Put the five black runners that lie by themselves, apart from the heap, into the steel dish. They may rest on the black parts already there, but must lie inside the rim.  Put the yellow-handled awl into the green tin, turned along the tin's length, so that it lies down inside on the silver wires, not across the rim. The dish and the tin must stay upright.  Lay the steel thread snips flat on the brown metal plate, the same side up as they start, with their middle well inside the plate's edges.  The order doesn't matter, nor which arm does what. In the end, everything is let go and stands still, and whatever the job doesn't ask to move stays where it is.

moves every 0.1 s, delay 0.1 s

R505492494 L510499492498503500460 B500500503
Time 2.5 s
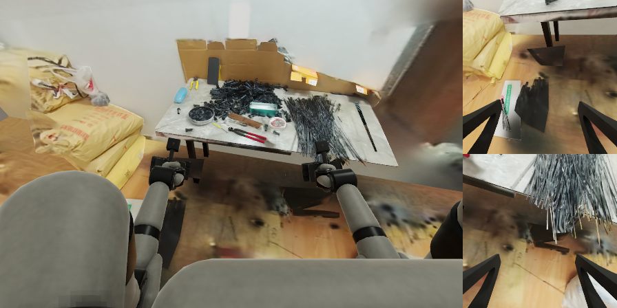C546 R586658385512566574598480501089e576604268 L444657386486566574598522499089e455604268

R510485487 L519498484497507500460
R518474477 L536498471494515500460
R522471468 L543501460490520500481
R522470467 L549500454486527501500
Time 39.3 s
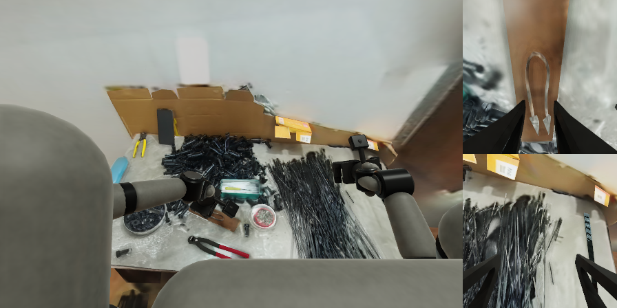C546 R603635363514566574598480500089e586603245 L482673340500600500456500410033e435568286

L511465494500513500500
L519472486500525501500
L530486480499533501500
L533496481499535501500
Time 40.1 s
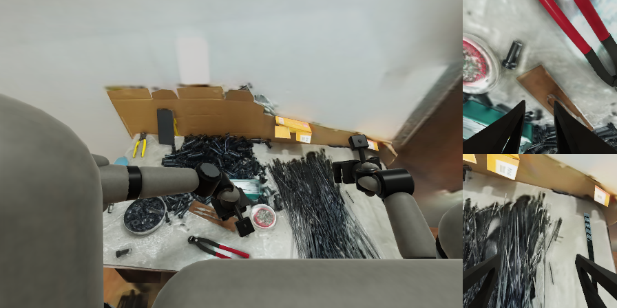C546 R603635363514566574598480500089e586603245 L504659329502600500407502464033e437560291

L533509484500530501500
L528517487500524501500
L514514493500513501500
L506506494499504500500
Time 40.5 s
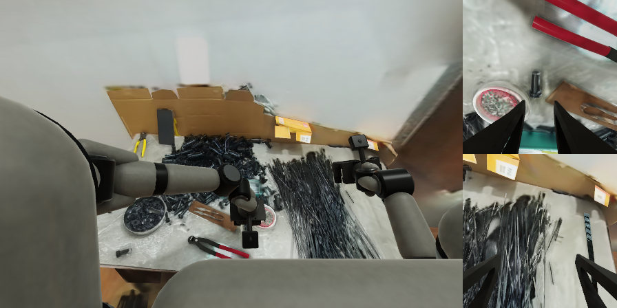C546 R603635363514566574598480500089e586603245 L515663324500600501400500501033e446562296

L501502498
L499502499
L499502499
L498502499
L498502499
L499501499
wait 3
L499509499
L499515500
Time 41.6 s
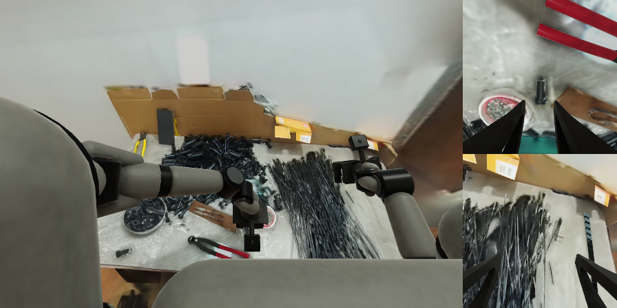C546 R603635363514566574598480500089e586603245 L516664323500600500400500503033e447563296

L500515499
L504510498
L505508500
L502508500
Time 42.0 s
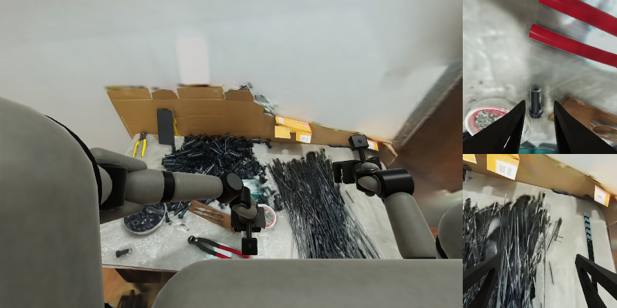C546 R603635363514566574598480500089e586603245 L515670322500600500400500503033e449566295

L503506501
L503503501
L503504501
L503505501
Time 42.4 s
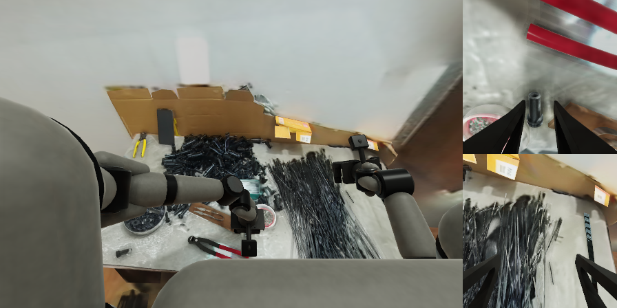C546 R603635363514566574598480500089e586603245 L515672322500600500400500503033e450567295

L503506500
L503502500500501499467
L503500501500501499467
L502499501500500500480
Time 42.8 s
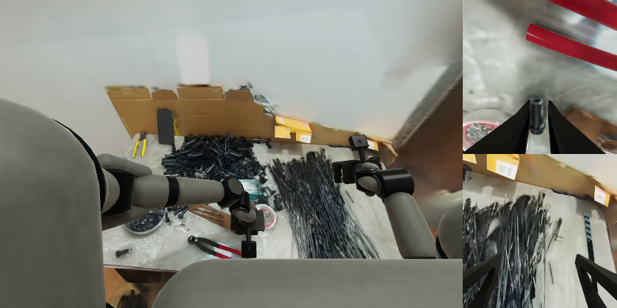C546 R603635363514566574598480500089e586603245 L515674322500600500400500504017e451569295

L501499501500500500487
L501499501500500500487
L501499501500500500487
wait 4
L500489500
L500478500
L500468501
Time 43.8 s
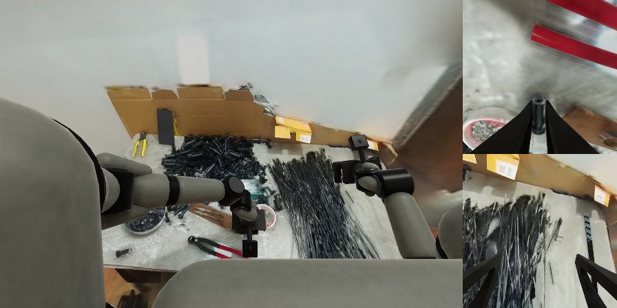C546 R603635363514566574598480500089e586603245 L517672322501600499400501505014e450567295

L495467503
L479472505501497502490
L465476509501495501490
L444489513500491502490
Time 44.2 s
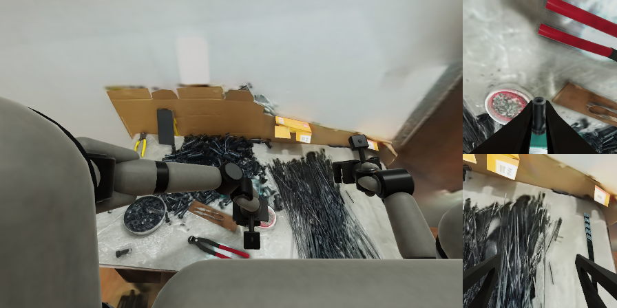C546 R603635362514566574598480500089e586603245 L514659323502600500400502503014e444560295

L436497516500490501490
L435500515500489501490
L436499516500488501490
L436500516500487500490
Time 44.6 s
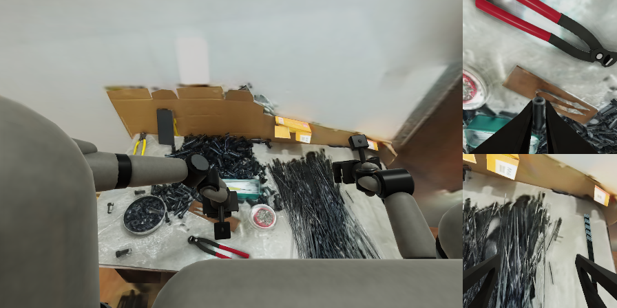C546 R603635363514566574598480500089e586603245 L491658329500600500400500490014e434552291

L436500516500486500490
L435500515500486501490
L436500514500486501490
L437500513500487500490
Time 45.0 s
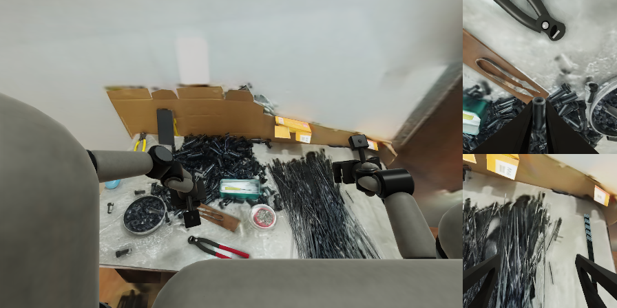C546 R603635363514566574598480500089e586603245 L467657337500600501404500472014e427548286

L437502512499488500490
L438502511499489500490
L440502511500490500490
L453508508500493500490
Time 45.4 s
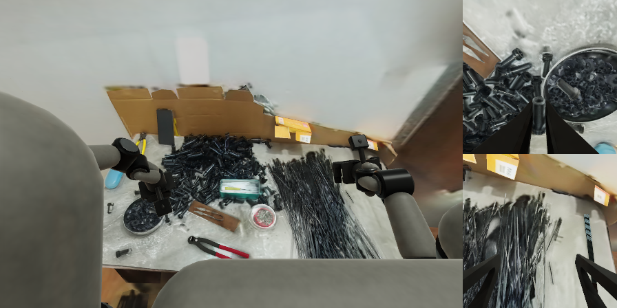C546 R603635363514566574598480500089e586603245 L443657344500600500410501457014e425548285

L464515505499495500490
L488522500
L503524498
L508519497
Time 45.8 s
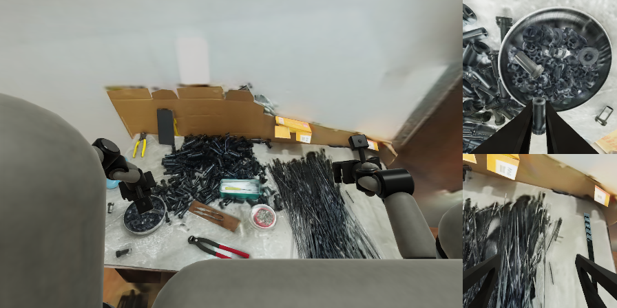C546 R603635363514566574598480500089e586603245 L429662346499600500413499451014e427552286

L504512498
L501505500
L500503500
L501502500500500500514
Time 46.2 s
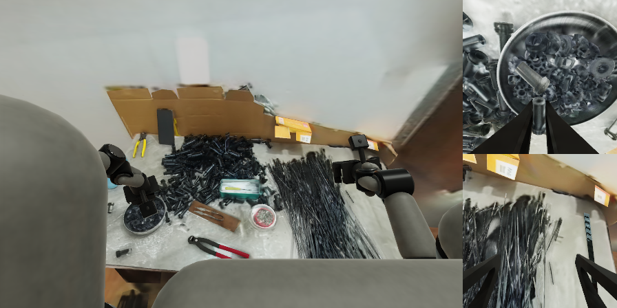C546 R603635363514566574598480500089e586603245 L430666346500600500413500452014e429555287

L501501499500500500511
L500501499500500500509
hold
hold
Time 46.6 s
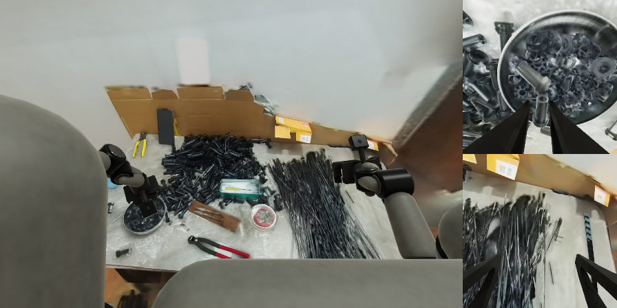C546 R603635363514566574598480500089e586603245 L430666346500600500413500452023e429556287

hold
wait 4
L501485500
L501470500
L511470489508501505500
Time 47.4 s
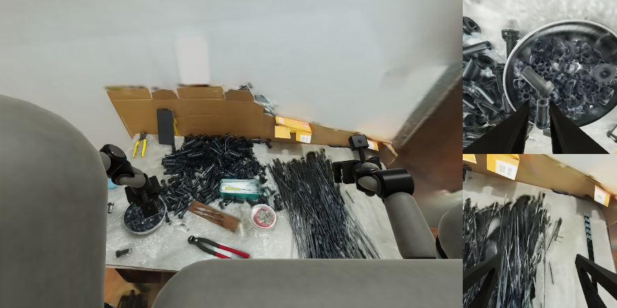C546 R603635363514566574598480500089e586603245 L433664345502600499412501452023e427554286

L520478479517501510500
L537496459521504512500
L537505457524504515500
L526516471519503511500
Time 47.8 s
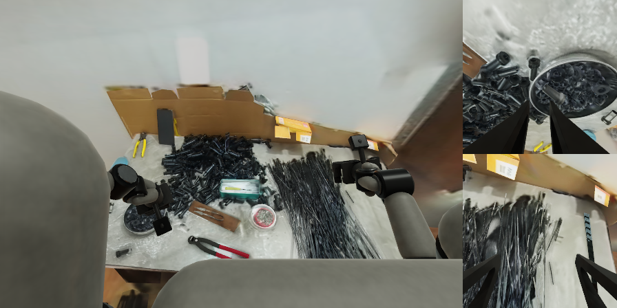C546 R603635363514566574598480500089e586603245 L445659335489596525410501456023e418544276

L515527482512502506500
L501519496507500504500
L502507499
hold
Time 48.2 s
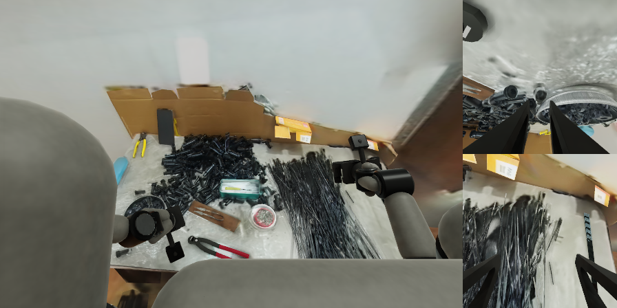C546 R603635363514566574598480500089e586603245 L450666328483590540409501458023e418550273

L497499503
L498499502
L498499502
L498499503
L498499503
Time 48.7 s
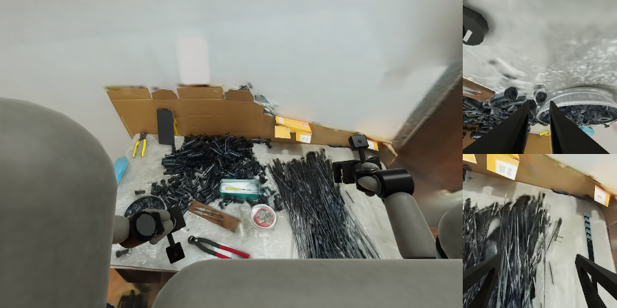C546 R603635363514566574598480500089e586603245 L450666328483590540409501458023e418550273

hold
hold
hold
L500506502499500501506
L499512503499500501506
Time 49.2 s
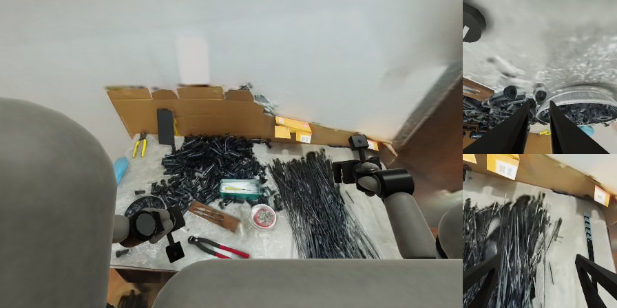C546 R603635363514566574598480500089e586603245 L450666329482590540409500458024e418551273

L501511503
L503511499
L502510501
L502509503
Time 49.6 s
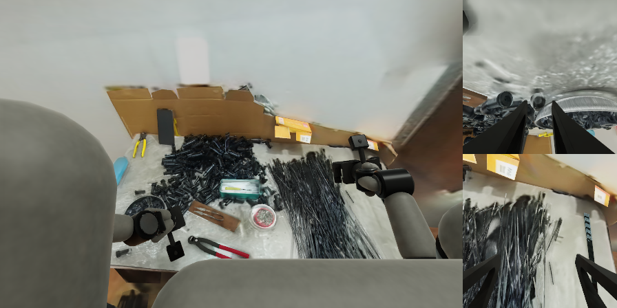C546 R603635363514566574598480500089e586603245 L449670330480590540409499458028e420553274

L503508501
L503507502
L501506504
L501504503
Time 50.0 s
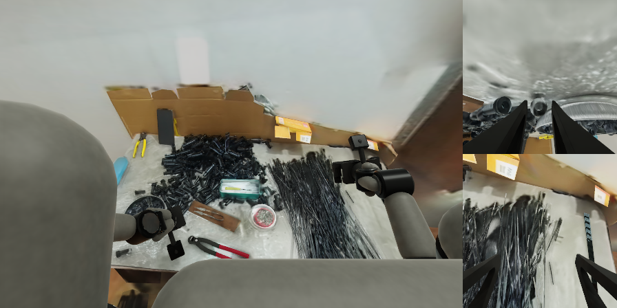C546 R603635363514566574598480500089e586603245 L448672332480590540409499458028e421555275

L502503499500501498472
L503502497500501498472
L502502498500500499481
L501502497499500499481
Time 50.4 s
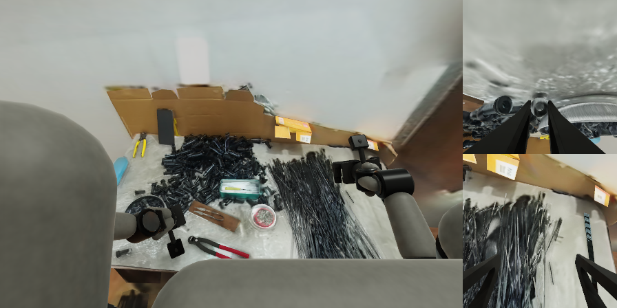C546 R603635363514566574598480500089e586603245 L449672333481589541409500458019e421556275

L501502497499500499481
L501502497
L501501498
L501501497
L501501498
L501501498
L501501498
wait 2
L504500494
L507500489
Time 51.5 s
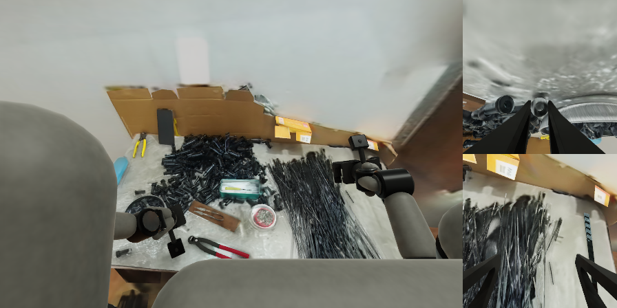C546 R603635363514566574598480500089e586603245 L449672333482590541409501459019e421556275

L509498488
L507497490
L502486495
L498475501
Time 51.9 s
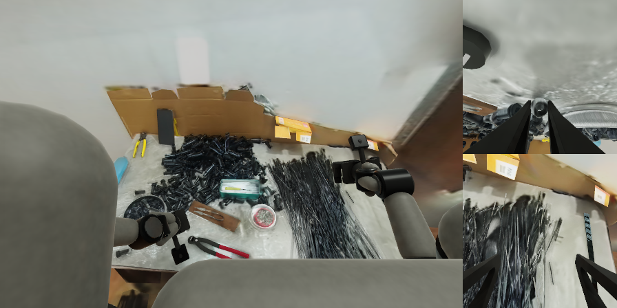C546 R603635363514566574598480500089e586603245 L454672328484591539409501459019e420555274

L494467507502499502490
L493466510502499502490
L471474506502503502490
L447482504501506502490
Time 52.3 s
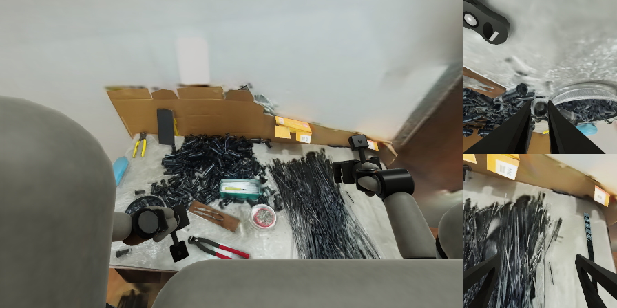C546 R603635363514566574598480500089e586603245 L454663328484590539409501459019e418549273

L434492504502506503490
L438499506502505503490
L467507507502503502490
L489513506
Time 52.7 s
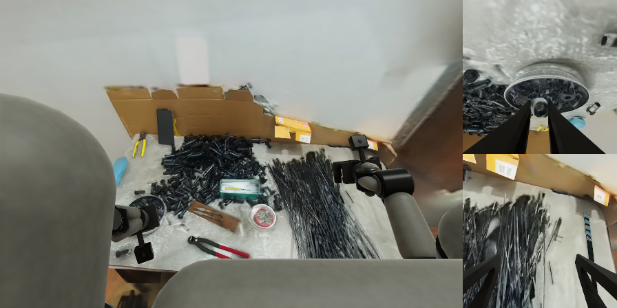C546 R603635363514566574598480500089e586603245 L432661327486590540405500467019e415542268

L503513504
L504508507
L499501509
L498498509
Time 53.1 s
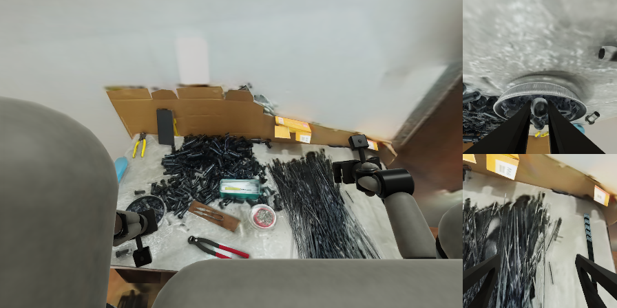C546 R603635363514566574598480500089e586603245 L431666327486591540405499468019e415545269

L499498506502501500514
L499498506502501500511
L499498506502500501509
L499497507
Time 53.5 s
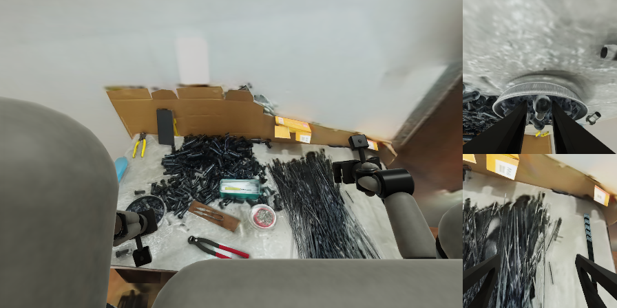C546 R603635363514566574598480500089e586603245 L431667327487591540405500468029e415545269

L499497506
L498498504
L498498503
L498499502
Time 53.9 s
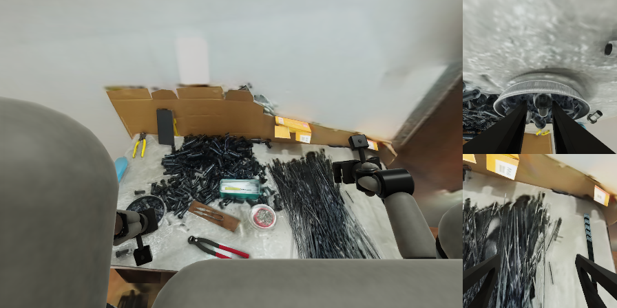C546 R603635363514566574598480500089e586603245 L431667328487590541405500468029e415546269

hold
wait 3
L500485500
L500470500
L481469508495501498507
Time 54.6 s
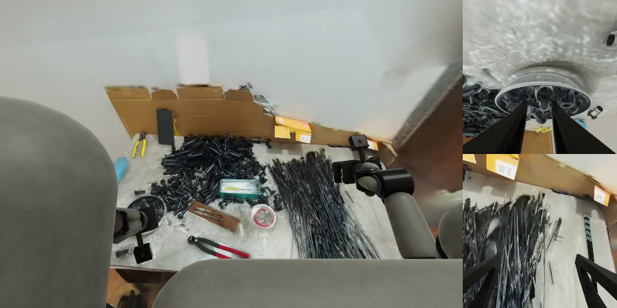C546 R603635363514566574598480500089e586603245 L432663329486589543405500469029e415544269

L458480512489501497507
L440489521484501495500
L439495524481503493500
L446503524481503493500
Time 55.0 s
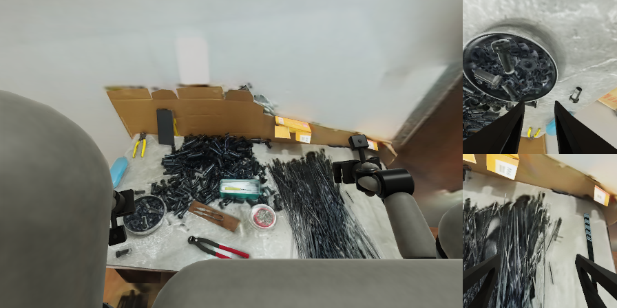C546 R603635363514566574598480500089e586603245 L417656334490595529404499471035e415538270

L478507513488503494500
L482514509486502493500
L484526506486503493500
L485534497490498497500e518569515
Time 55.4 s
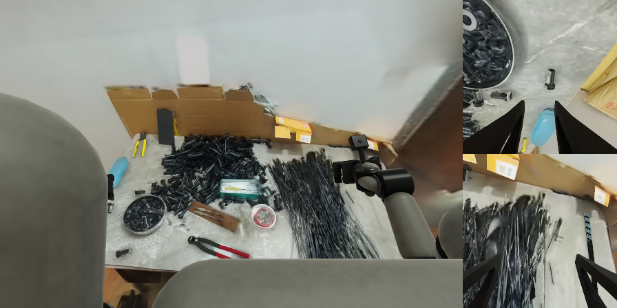C546 R603635362514566573598480500089e586604245 L397654346495599512403498477035e424551285

L498540481489497496500e506558503
R500503501 L501537474489498496500e501543499
R499503499 L502518492494500495500
L500505505498501497500
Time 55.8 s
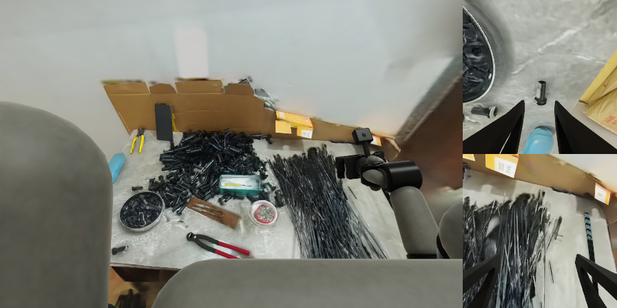C546 R603625370513567573598480501089e590599254 L395652347498600501404499473035e430556293

R500498500 L498503503
R499498500e501502501 L499505499
R499496499e500495499 L500504497
R501492500e499493499 L500501498e499498497
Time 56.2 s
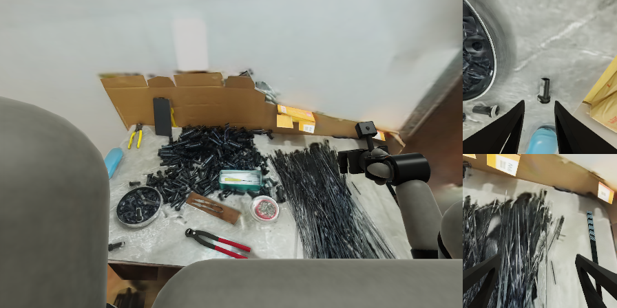C547 R602623364512567574598481502089e591602249 L396650343499600500403499474035e430556288

R501494500e498491498 L500501498e499497496
R500498499e497490497 L499501498e499496497
R500498499e497490497 L500502497e501495498
Re497490497 L501501499e501495499
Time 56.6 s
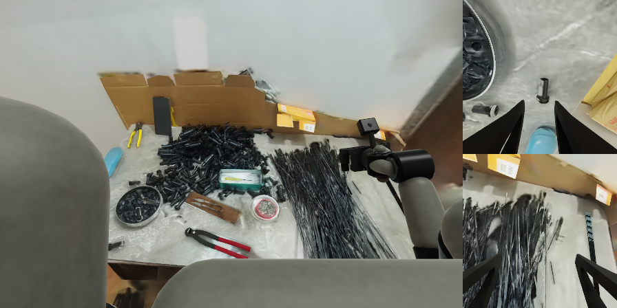C547 R602621364512567574598480502089e591601250 L395648342500600500404500474035e430556288

Re497490497 Le501495499
Re496490497 Le501495499
Re496490497 Le501495499
Re496490497 Le501494499
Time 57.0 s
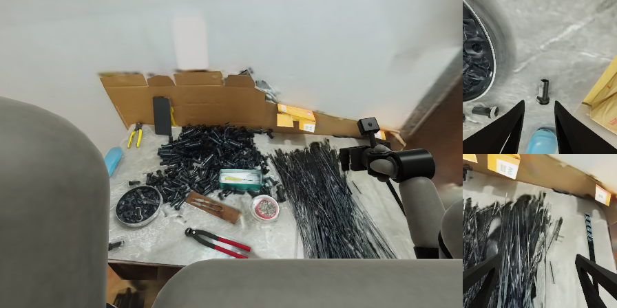C547 R602620364512566574598480502089e592602250 L395648342500600500403500474035e429556288

Re496490497 Le501494499
Re496490497 Le501494499
L498508499
L496514498500501500500
R499502502 L496516498
R499505501 L499516500500502500500
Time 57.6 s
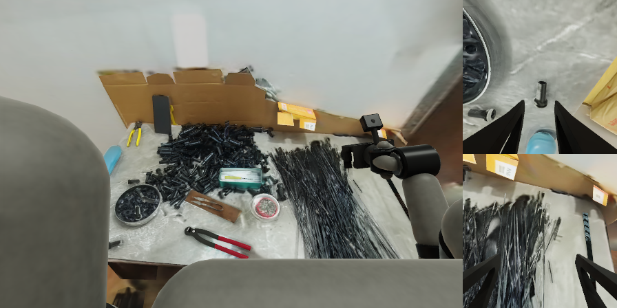C546 R602611364513566574598480501089e591595250 L394642341500600500403500474035e428550286

R499502500 L500513502
L500512502
R500497500 L500509502
R500497500 L501507503
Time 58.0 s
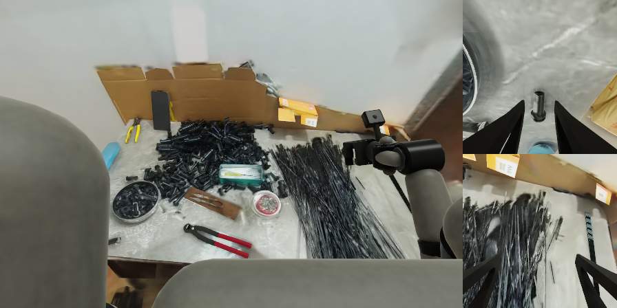C546 R602614365513567573598480501089e591600253 L393648343500600499403499476035e428555289

L501507502
L501507502
L502508503e499509498
L502506501500500499465
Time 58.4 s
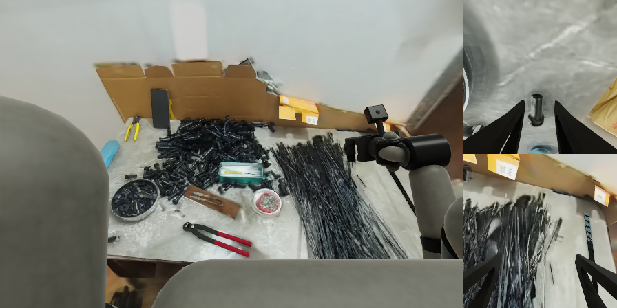C546 R600608362512566574598480502089e590598251 L391645338499600500403499475035e426552285

L502504501500500499465
Re500500500 L499503500500500500479
Re499497499 L499501501501500500488
R502499500e499497499 L500501502501501500488
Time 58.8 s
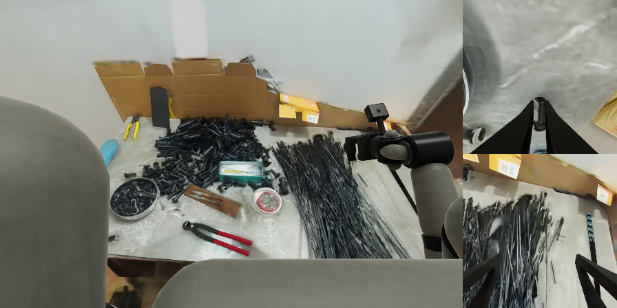C547 R602615365512567574598481502089e594606255 L395653343501600500403501475013e429561288

L500500501500501500488
hold
hold
hold
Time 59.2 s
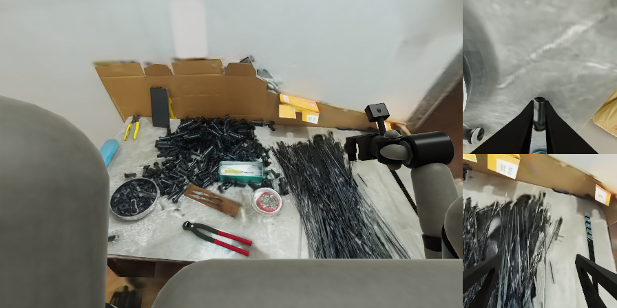C547 R603615365512566574598480502089e594606255 L394653343500600500403500476013e429561289

hold
hold
hold
L501489501
L501478501
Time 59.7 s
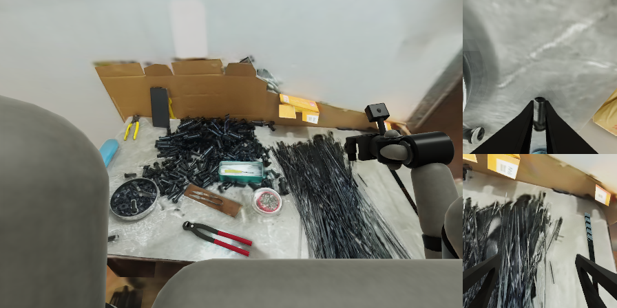C547 R603615365512566574598480502089e594606255 L395653343501600500403501476013e429560288

L498467501
L490458501501499502490
L503462494501486503490
L517471490501477502490
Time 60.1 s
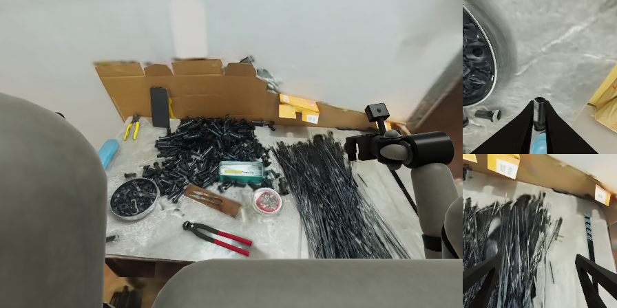C547 R603615365512566574598480502089e594606255 L397643343502600500403502475013e425552285

L516478488499479501490e484467475
L520482484499472501490e485465471
L522487484500467502490
L527492482499465502490
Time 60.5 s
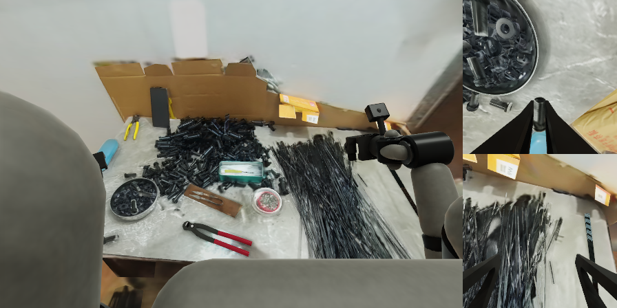C547 R603615365512566574598480502089e594606255 L407639339502600501417502445013e419540276

L529492483500465501490
L529496486500469501490
L527503486500473501490
L515511491500486500490
